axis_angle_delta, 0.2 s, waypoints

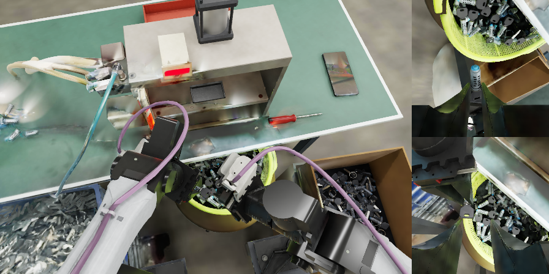R 160 -31 145, 64 61 -46, 69 -73 0, 33. L 186 22 89, 14 -23 -96, 67 -69 26, 13. Camera 58 26 729, 36 -8 -93, -22 -98 0

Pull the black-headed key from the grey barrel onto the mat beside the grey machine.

right position: 0.2 0.2 -2.4; rotation: -0.77 0.63 -0.04 3.1; gripper: 3.2
left position: 1.0 -0.3 1.1; rotation: -0.31 -0.65 0.69 3.1; gripper: 0.0
